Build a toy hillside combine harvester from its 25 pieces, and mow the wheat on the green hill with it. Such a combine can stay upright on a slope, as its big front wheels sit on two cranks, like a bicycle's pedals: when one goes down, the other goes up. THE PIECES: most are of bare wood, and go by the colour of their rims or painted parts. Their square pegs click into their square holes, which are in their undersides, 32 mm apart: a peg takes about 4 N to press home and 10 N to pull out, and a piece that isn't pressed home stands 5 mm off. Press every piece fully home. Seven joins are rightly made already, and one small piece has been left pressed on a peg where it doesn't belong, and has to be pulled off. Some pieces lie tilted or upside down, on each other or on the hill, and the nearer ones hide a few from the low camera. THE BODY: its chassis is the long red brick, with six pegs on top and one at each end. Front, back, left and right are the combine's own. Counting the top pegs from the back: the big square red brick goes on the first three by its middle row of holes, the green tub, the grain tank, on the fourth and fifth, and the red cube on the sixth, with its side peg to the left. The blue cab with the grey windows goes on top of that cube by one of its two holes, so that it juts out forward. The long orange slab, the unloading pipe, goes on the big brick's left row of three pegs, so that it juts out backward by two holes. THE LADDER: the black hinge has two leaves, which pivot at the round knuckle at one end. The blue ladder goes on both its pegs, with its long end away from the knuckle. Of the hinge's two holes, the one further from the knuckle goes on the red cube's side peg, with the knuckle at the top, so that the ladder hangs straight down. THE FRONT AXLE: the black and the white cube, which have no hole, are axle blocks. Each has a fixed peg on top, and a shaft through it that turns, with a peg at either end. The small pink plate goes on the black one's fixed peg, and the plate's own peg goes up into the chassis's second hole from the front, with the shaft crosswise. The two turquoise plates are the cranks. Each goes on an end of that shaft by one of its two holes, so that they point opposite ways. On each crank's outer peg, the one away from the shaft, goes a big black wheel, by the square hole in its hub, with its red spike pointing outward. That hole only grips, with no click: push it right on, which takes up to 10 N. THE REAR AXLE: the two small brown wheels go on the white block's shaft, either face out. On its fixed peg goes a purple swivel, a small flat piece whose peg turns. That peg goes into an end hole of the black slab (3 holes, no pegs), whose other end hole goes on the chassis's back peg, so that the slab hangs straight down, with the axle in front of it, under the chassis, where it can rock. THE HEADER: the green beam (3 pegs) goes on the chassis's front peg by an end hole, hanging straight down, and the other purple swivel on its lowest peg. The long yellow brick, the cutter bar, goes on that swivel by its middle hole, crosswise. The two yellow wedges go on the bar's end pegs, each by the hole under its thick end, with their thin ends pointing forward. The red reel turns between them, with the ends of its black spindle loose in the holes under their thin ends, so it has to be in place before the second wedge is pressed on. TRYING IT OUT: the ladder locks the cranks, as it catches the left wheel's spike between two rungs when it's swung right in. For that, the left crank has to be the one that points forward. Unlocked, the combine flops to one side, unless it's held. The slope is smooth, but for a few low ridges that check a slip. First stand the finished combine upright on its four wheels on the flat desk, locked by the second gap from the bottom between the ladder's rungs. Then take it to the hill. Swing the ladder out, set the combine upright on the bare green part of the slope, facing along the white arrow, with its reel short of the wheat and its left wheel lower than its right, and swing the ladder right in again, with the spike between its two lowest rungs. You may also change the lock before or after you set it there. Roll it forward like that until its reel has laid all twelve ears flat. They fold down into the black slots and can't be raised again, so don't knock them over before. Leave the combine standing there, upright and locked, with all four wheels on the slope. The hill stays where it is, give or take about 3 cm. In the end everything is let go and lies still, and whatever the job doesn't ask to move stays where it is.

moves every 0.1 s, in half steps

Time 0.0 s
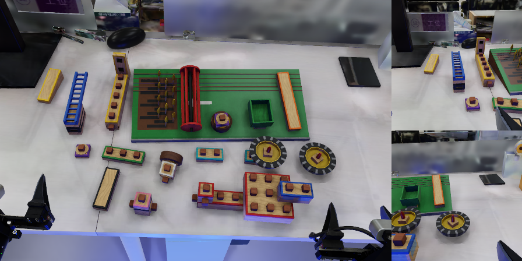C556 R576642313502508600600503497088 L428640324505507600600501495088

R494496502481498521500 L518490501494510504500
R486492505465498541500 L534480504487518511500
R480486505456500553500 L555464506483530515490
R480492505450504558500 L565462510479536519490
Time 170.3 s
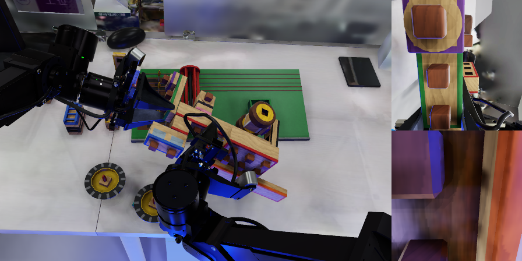C556 R512632346527507596466594503031 L494625349594534496534406497031

R452476503507476514490 L519516483492506501490
R446474504507474516490 L521518479490506501490
R446472504507474516490 L521518479490508501490
R440470504509470517490 L522518476490508503490
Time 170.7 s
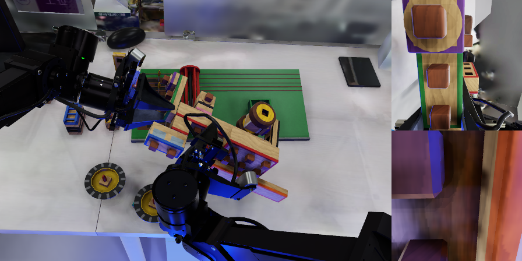C556 R512632345527507596466594503031 L494625349594534496534406497031

R434466505509468519490 L524518474490508503490
R500500500500500500490 L500500500500500500490
hold
R496496500 L504502498
R496496500 L502502498
R498498500 L500502498
R502500500 L496500500
hold
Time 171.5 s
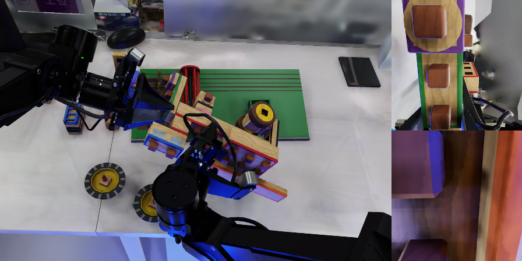C556 R512632345527507596466594503031 L494625349594534496534406497031

hold
hold
hold
hold
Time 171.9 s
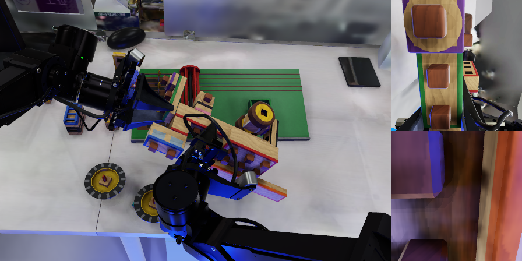C556 R512632345526507596466594503031 L494625348594534495534406498031

hold
hold
hold
L500500500500500500519
L500500500500500500519
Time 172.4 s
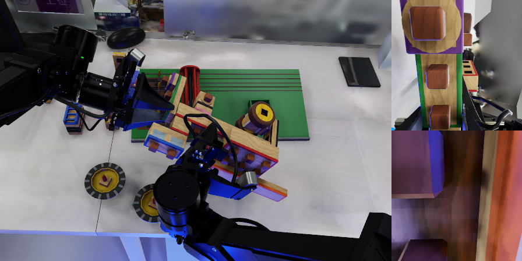C556 R512632345526507596466594503031 L494625348594533495533406498040

L500502500500500500516
L498504502
L498504502
L500504502
hold
L474494502
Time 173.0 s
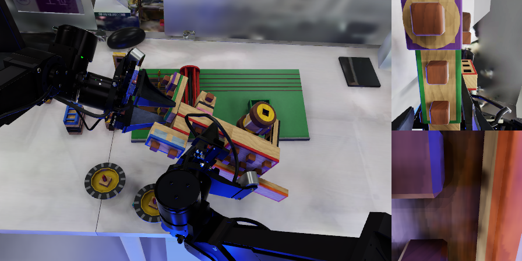C556 R513632346527507596466594503031 L493625349594533495533406497049

L446484504
R516492497 L458488501
R532484494 L487496493
R551478490 L503498492
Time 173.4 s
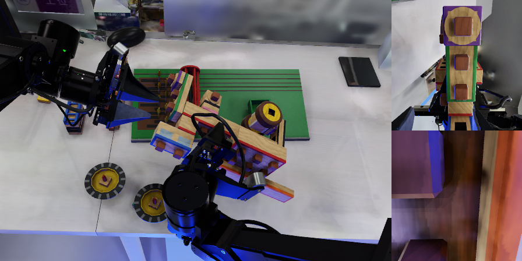C556 R516629344526506596464593504031 L487623350594535496535406497049

R561480490 L504498494
R569482485 L501514484505500510500
R571486483 L500528474511500521500
R559492482498498494490 L492546468523498537500
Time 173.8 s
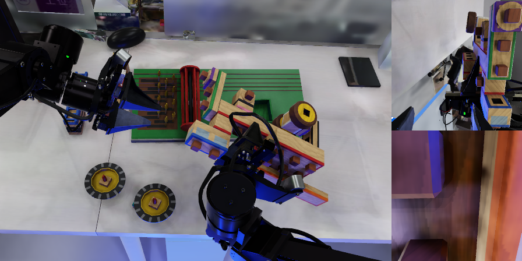C556 R531625341528506596463593505031 L487627346591542497542409493049

R545498485498496494490 L484556465529496544500
R520504493498496494490 L467568462536494556488
R504506500 L455570463542494561488
R494506502 L438570466545496565488
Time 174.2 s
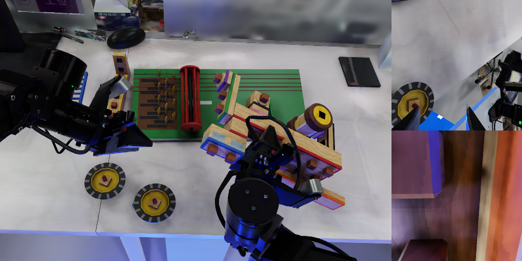C556 R536624339528506596464593505031 L481639337571569511570432476037

R496506502 L426570471547496567493
R496506504 L418564478545496567500
R496506502 L415556482543496565500
R498506502 L419546490538496558500
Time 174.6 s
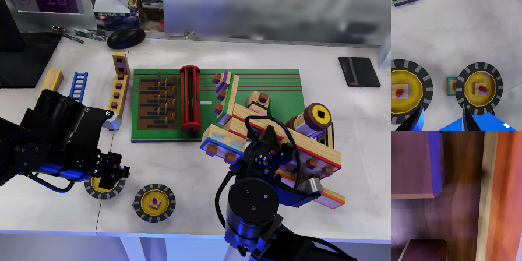C556 R535624339527506596465594504031 L467651330539586532589473464032

R498504502 L425540493533496550500
L446538508527496536500
L465540516518496527500
L483522517511498513500
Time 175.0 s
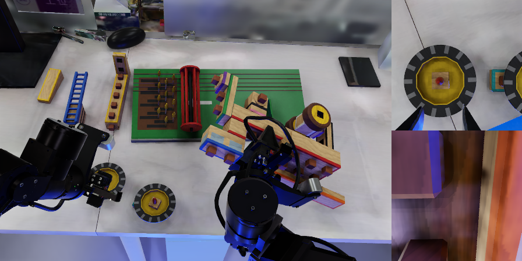C556 R535625339527506596466594503031 L459659330521588543592497462032

L491508511507498508500
L495500508504498504500
L494502504
L494502504
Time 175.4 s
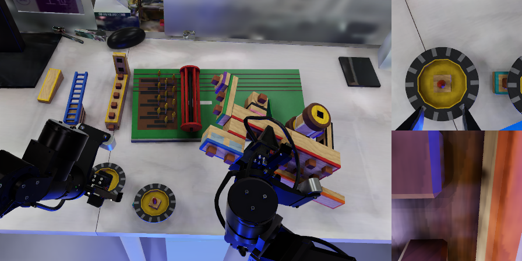C556 R535625339527506596466594503031 L459659331520587544592498462032

L492500505
L494500502
hold
hold
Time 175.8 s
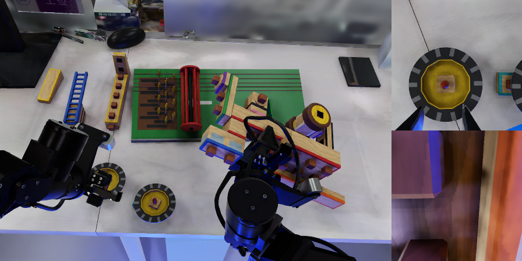C556 R535625339527506596466594503031 L458659331519587545593500462032

hold
hold
L503512510502498500500
L503526518
L505532522
